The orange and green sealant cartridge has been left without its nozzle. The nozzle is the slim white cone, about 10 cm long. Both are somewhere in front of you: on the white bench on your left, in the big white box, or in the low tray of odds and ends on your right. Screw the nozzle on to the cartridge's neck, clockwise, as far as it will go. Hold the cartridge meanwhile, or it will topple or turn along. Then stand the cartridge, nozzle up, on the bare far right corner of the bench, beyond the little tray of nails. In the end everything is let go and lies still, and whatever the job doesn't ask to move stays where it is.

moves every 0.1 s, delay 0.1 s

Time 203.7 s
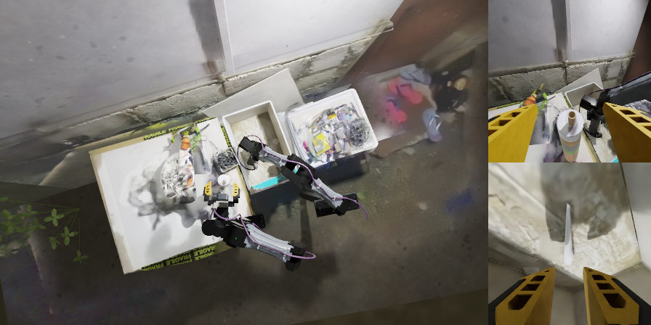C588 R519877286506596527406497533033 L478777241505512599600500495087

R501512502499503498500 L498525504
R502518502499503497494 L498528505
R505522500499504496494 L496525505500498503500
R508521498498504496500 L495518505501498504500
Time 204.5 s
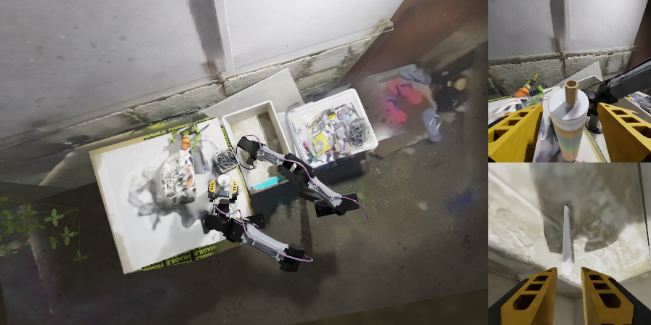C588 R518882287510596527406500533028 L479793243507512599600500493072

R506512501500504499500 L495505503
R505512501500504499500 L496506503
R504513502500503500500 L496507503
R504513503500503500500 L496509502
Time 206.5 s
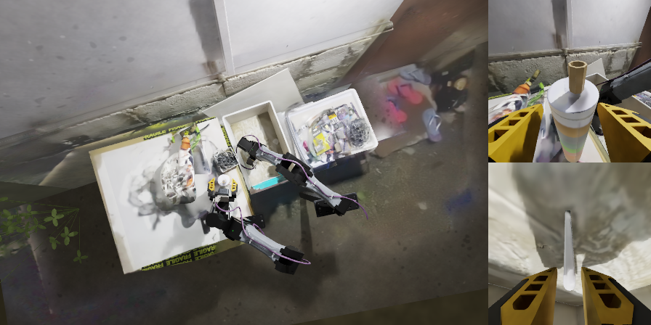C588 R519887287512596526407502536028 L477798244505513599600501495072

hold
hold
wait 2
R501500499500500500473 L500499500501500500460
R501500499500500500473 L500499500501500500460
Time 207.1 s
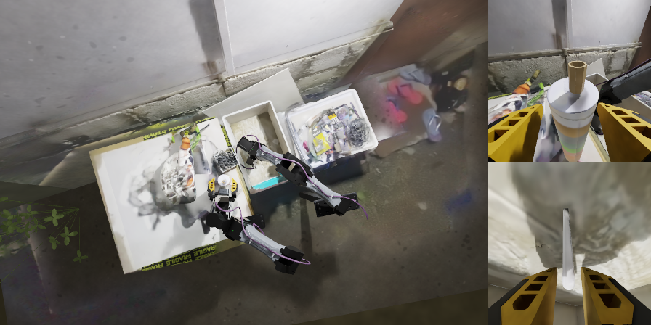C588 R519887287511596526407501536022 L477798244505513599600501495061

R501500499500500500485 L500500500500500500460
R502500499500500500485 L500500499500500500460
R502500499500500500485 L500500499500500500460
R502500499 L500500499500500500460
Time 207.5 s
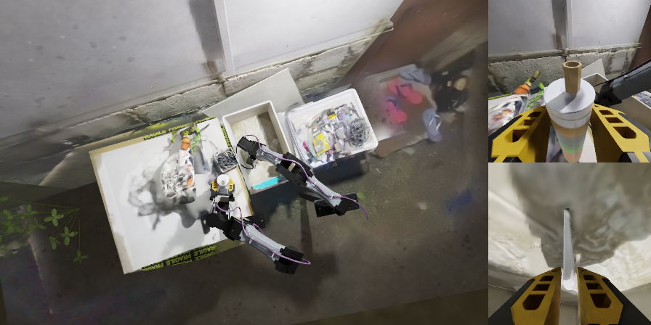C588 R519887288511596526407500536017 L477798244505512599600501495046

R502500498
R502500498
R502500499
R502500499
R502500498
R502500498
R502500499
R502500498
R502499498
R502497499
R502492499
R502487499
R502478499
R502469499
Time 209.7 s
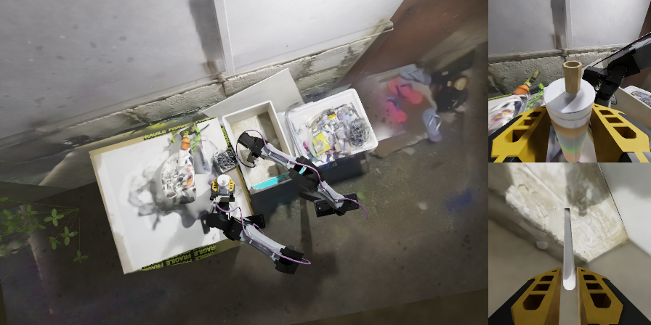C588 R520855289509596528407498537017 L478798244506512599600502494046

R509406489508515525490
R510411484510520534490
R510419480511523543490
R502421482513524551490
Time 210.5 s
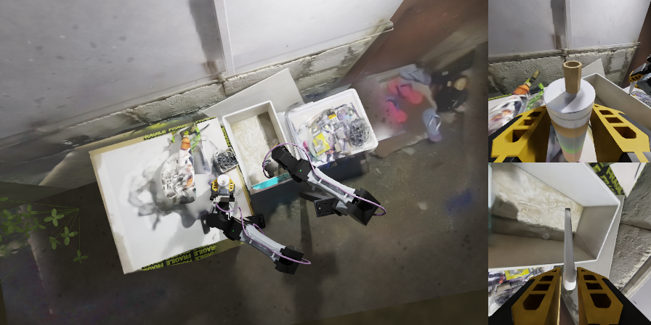C588 R536814276469582549448443563017 L478798244506512599600501494046

R482413479500515567490 L499477501
R483411474498511567490 L499468501
R482410469495506568490 L500458502502501505490
R482409467493503568490 L500451503503502508490
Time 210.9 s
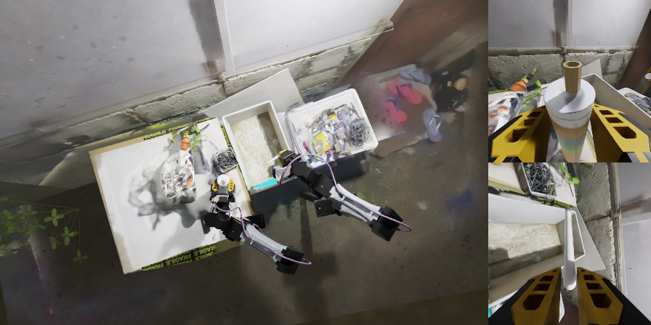C588 R538797269442556559498426568017 L478796244507515599600494494046

R481409464491499568490 L509454506501507511490
R481407462490495568490 L517461508499513513490
R486406459488491568490 L531475511495522516490
R493403458487489568490 L540486511493529518490
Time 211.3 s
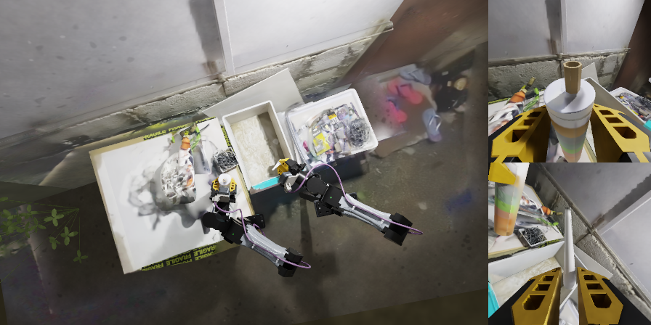C588 R535782259422524558537444574017 L482785245514518597599497486046

R501408460487487564490 L548492507494535521490
R508414462487486560490 L550494503497537522490
R512430472491488549490 L550494501500539522490
R512443479494490540490 L549493500503541521490
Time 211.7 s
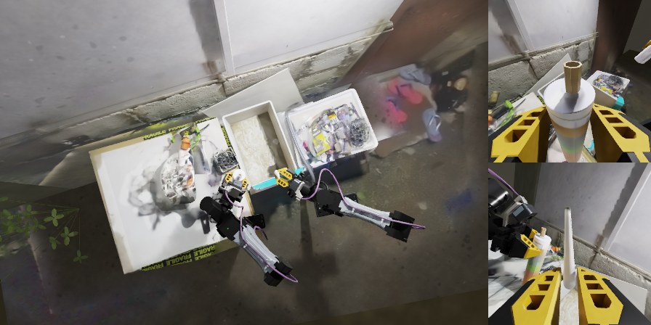C588 R532769249413492549549478584017 L497784248545531584588503452046

R511454486498494529490 L547494503505542520490
R507464489501495521490 L545496505508543518490
R507469491502497516490 L545499505509543516490
R506472492503497513490 L545500505511543513490
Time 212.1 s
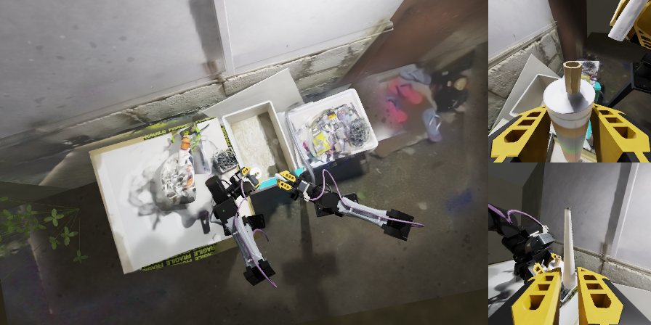C588 R534764247414478546549492587017 L512785249572542555557509418046

R506474492503498511490 L543498503512540510490
R506476492503498510490 L541497501512537507490
R506477492503498510490 L532493497511528505490
R506477493503498510490 L525489496509521503490
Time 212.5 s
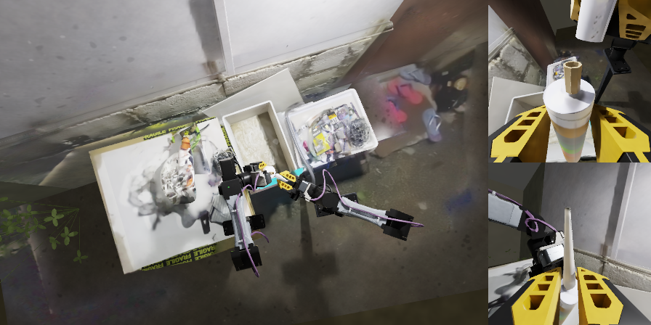C588 R534762246415475546549494587017 L525787251584548525519517403046

R505479494503498509490 L515487496507513501490
R505484496502499507490 L510487498505508500490
R503489496501499504490 L507490498504505499490
R502493497 L506492499504504499490
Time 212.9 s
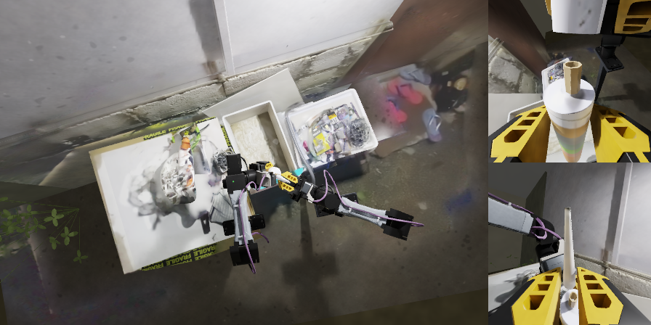C588 R535759245416469544548495588017 L529786250585549517507521403046

R501496499 L505492499504504499490
L505492500504504498490
L505492500504503498490
L505492500504503498490
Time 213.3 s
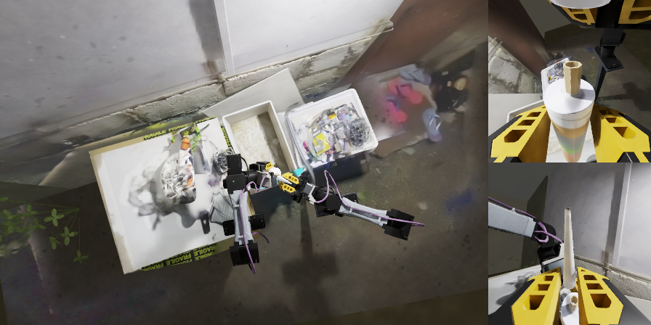C588 R535757244416467544548495588017 L529786250585550516506521402046

L505492500503503498490
L504492501503502498490
L503494500502501498490
L502497500
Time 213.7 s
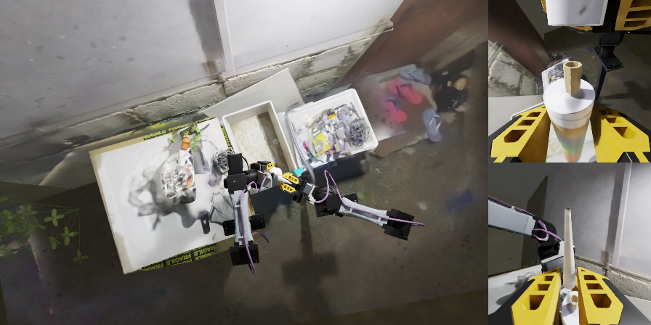C588 R535757244416467544548495588017 L530784250586549516504524403046

L501498500
hold
hold
hold
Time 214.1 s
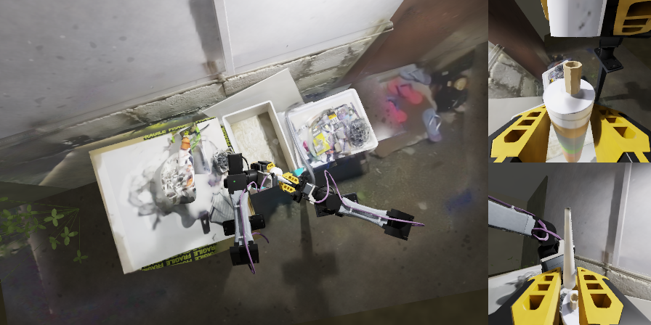C588 R535757244416467544548495588017 L531784250586548515504525403046

hold
hold
hold
hold
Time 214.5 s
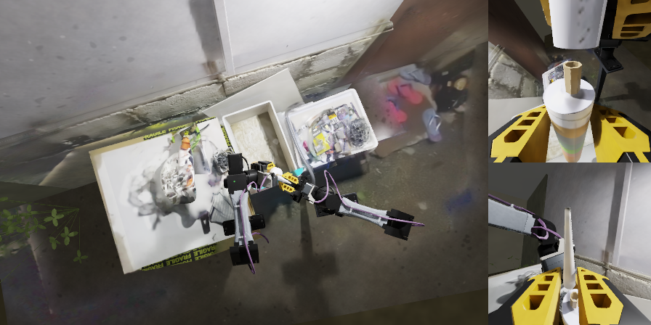C588 R535758244416468544548495588017 L531784250587548515504525403046

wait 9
R502501500
R503502501500499501490
R505503501
R507506502499499502490
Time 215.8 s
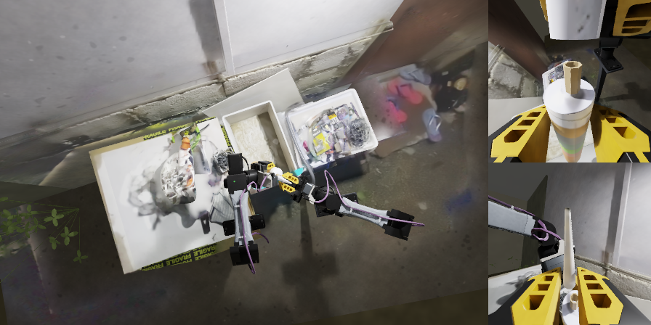C588 R535757245416468544548496588017 L531784250587548515504525403046

R508507500
R507509499499498502490
R507511498499497502490
R506510498
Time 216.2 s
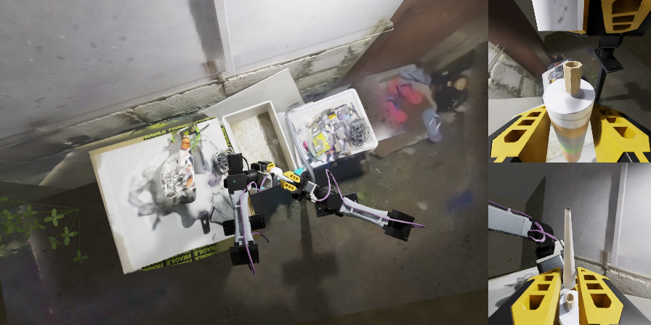C588 R537757246417467545548498588017 L531784250587548515504525403046

R505509497
R504507496
R504507496
R504508496
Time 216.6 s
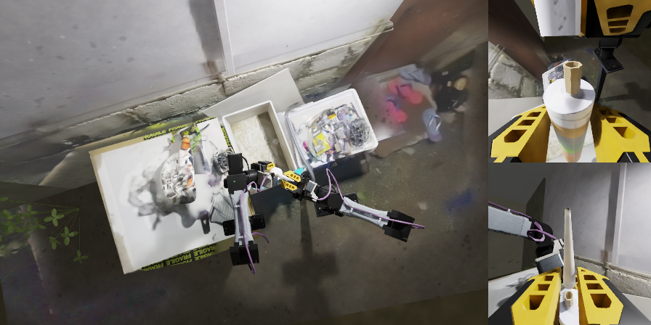C588 R537757246417466544547499588017 L531784250587548515504525403046

R504508496
R503506497
R502501499
hold
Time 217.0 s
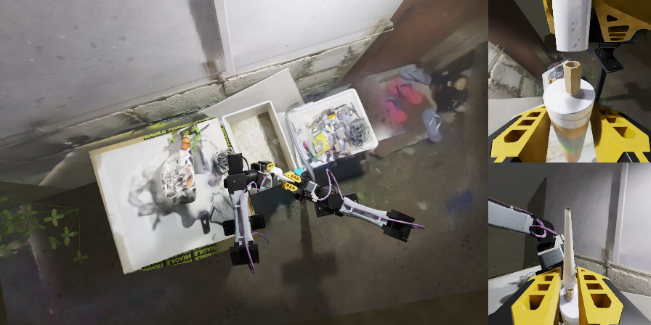C588 R538759245416467543546499589017 L531784250587548515504525403046

hold
hold
hold
hold
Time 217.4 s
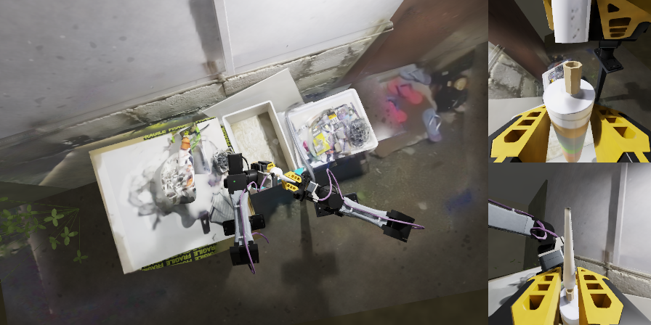C588 R538759245417465543546499589017 L531784250587548515504524403046

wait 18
R499503500
R498504500
R497507501
R496508501
R497506501
R498502501
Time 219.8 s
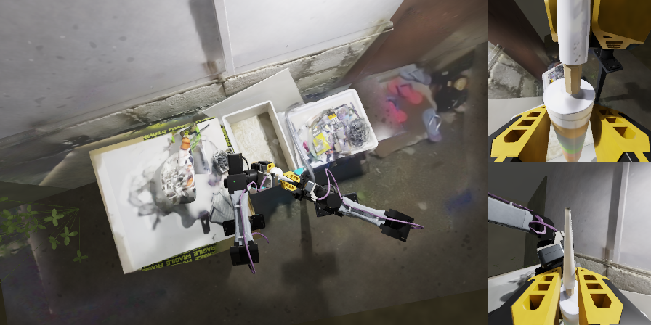C588 R537762246416468543546499589017 L531784250587548515504524403046

R498501501
R498502501
R498502501
R499501500502500503490
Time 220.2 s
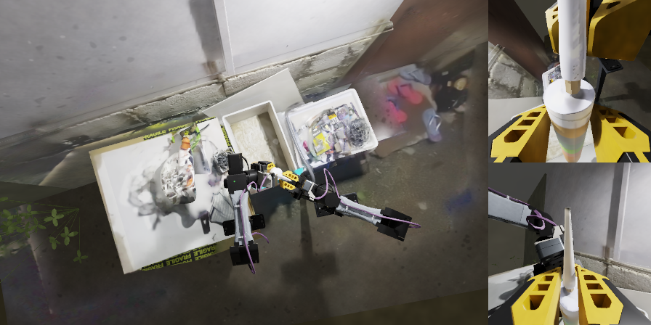C588 R536764246416468543546499589017 L531784250587548515504524403046

R499500500502500503490
R498501500502500503490
R498501500502500503490
R499501500
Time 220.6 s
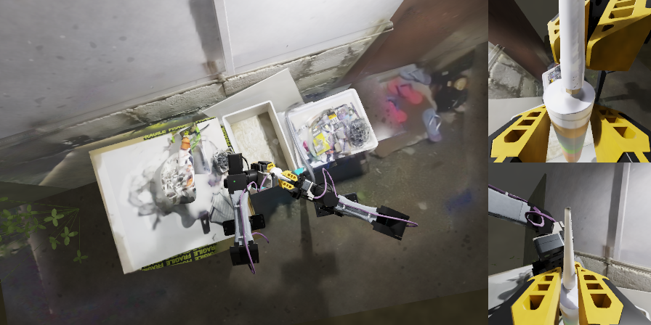C588 R536766247416468544546499589017 L531784250587548515504524403046

R499499500502500503490
R500499500
R499498500
R499499499
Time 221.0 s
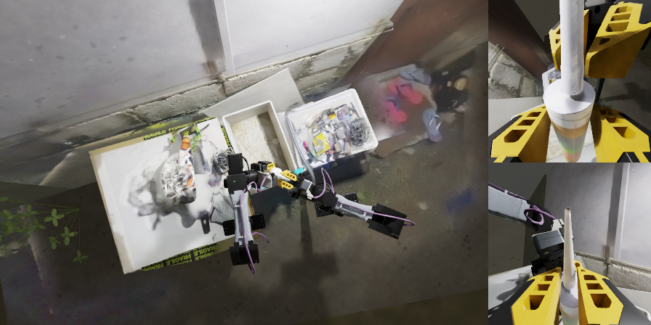C588 R535767247416467543546499589017 L531784250587548515504524403046

hold
hold
hold
hold
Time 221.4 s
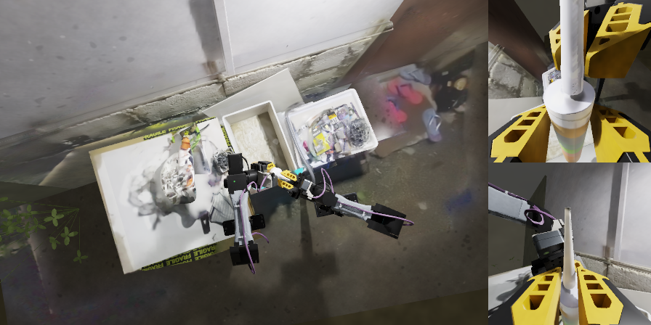C588 R535767247416467543546499589017 L531784250587548515504524403046

hold
hold
hold
hold
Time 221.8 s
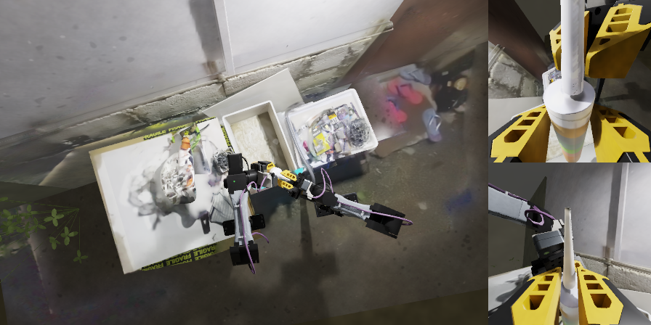C588 R535767247417466543546499589017 L531784250587548515504524403046

hold
R500499500500500500531
R500499500500500500531
R500499500500500500522
hold
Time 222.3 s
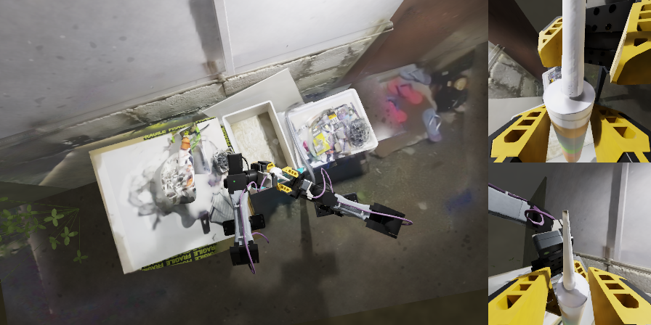C588 R535767247417466543546499589046 L531784250587548515504524403046

hold
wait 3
R500499500
R500498500499500498500
R502497499498500495500
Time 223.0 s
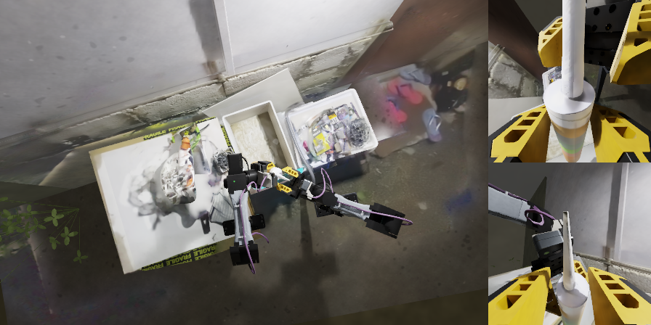C588 R535767247417466543546499589046 L531784250587548515504524403046

R502496499496500491500
R503497499494500487500
R500502499491500482500
R499509500489501476500
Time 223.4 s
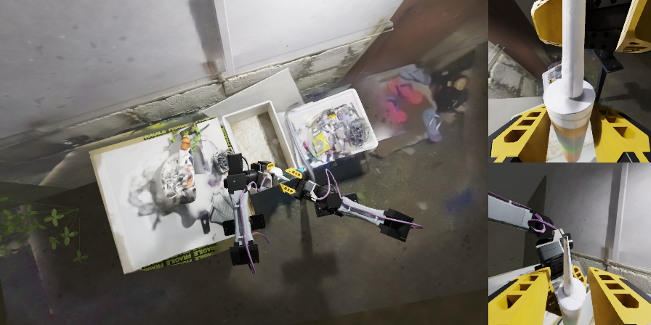C588 R538762246416469544546499589046 L531784250587548515504524403046

R498515500486501472500
R498518499485500469500
R499519499483501467500
R501519499482501465500
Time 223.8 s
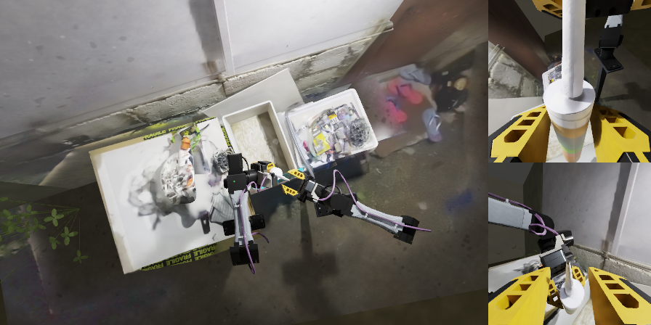C588 R539757245411488545545497589046 L531784250587548515504524403046

R503517498481501463500
R505520498484498461500
R504525498487494458500
R504532497495483456500
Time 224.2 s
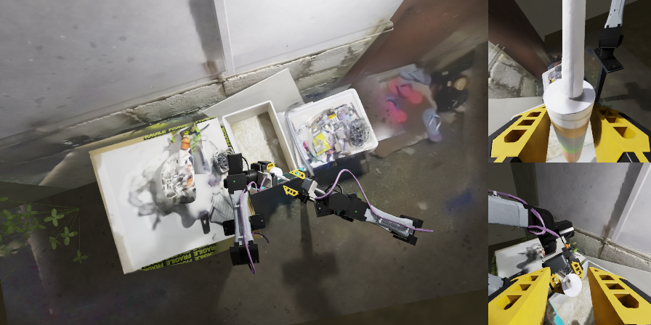C588 R539751245412518544544496590046 L531784250587548515504524403046

R505531495502473457500
R505526490508464460500
R503522484511457462500
R504515482514455464481
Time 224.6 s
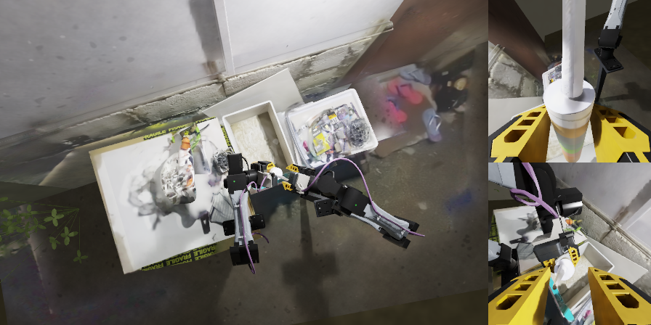C588 R537756248420552528521480596046 L531784250587548515504524403046

R505514483517455465481
R509515484520456466491
R511515487523458466500
R513515490526460467500
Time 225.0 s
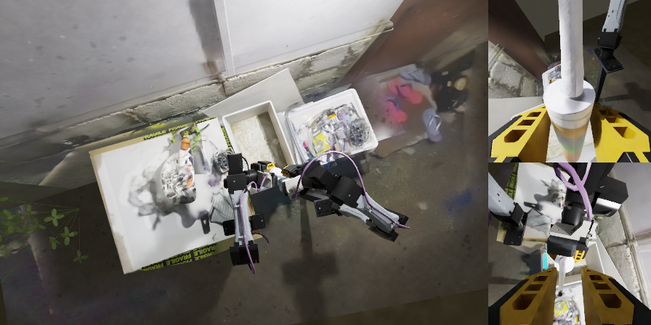C588 R535756246432573510473464589028 L531784250587548515504524403046

R514515493529461468500
R515516496531463469500
R515514499532465470500
R515513500527472475500
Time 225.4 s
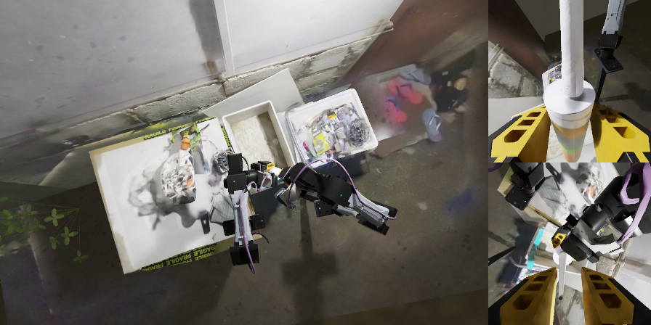C588 R534756243449585511434453558028 L531784250587548515504524403046

R514511502521479479500
R513510504513488485500
R509508503508493489500
R507508502504497491500
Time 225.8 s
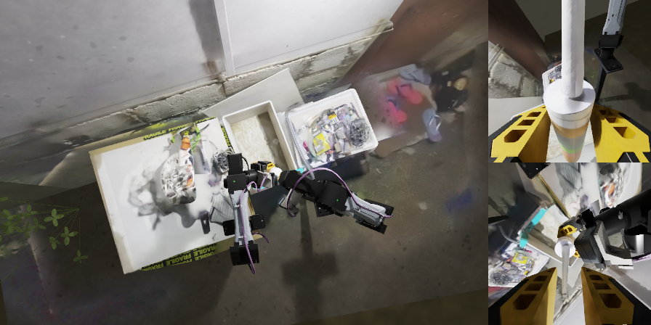C588 R536757243458589520418454533028 L531784250587548515504524403046

R506508500501498492500
R505508499500499493500
R504508498499499494500
R503506498499499495500
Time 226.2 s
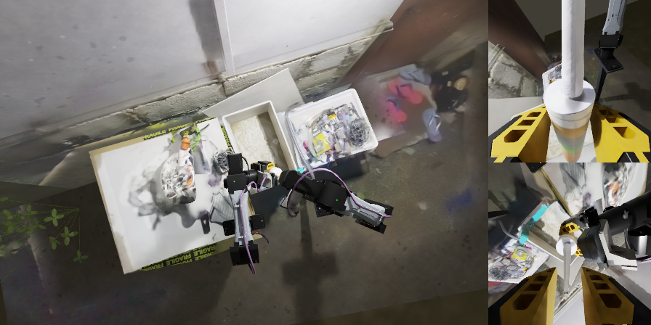C588 R537758243461590521416456531028 L531784250587548515504524403046

R502504499500500497500
R502502499
hold
hold
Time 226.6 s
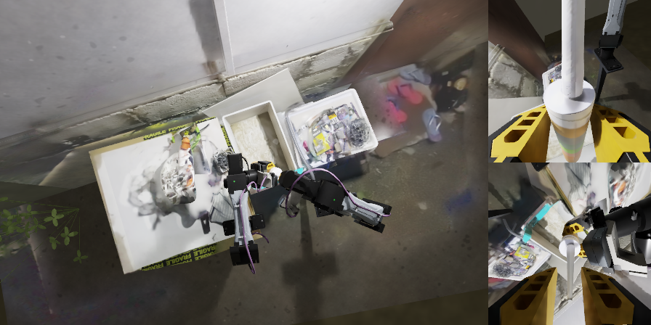C588 R537759243464591520414459530028 L531784250587548515504524403046

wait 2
R501500500499500500493
R500502500499500500493
R500502500500500500486
R500501501500500500488
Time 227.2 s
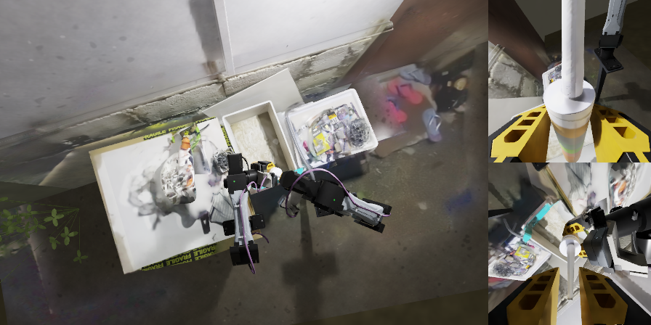C588 R537759243464591520414459530019 L531784250587548515504524403046

R500501501500500500490
R501502500500500500493
R501502500500500499494
R501502500500500499495
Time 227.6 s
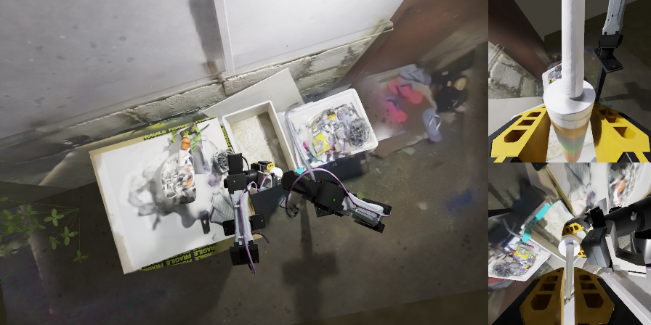C588 R537759243464591521414459530008 L531784250586548515504524403046

R501502500499500499495
R498508501
R497512502
R496512503493518503493
R497509503486535507493 L503495499500500497490
R497508502479550510493 L504493499501501496490
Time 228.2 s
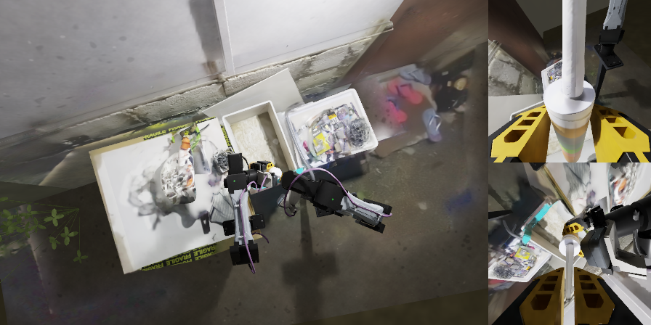C588 R537761243464591521417458536008 L530786250585551515503524403046

R497508502476557511493 L504493499501501496490
R497509503474561511493 L504493499501501496490
R497510503473563511493 L503493499501501496490
R496511503472565511493 L503494499501501496490
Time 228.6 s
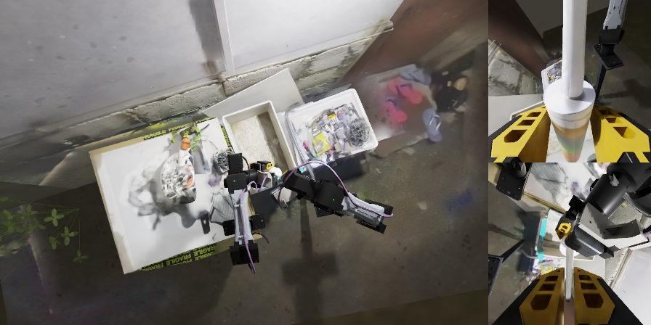C588 R537761244463590521451462579008 L530786250585551515503524403046

R497511503471566511493 L503494499500500497490
R496512503471566511493 L503495499500500497490
R500500500500500500493 L502495499
R500500500500500500493 L502495500
